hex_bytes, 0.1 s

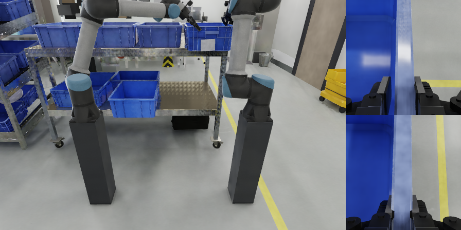R 424 109 1747, -1 82 57, 100 0 1, 10. L 168 103 1477, 73 68 0, 0 0 -100, 20. Camera 758, 0 45 89, 100 0 0

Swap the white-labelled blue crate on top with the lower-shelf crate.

8058017F9800800800FFD80A7FE7F57FA808803FFD
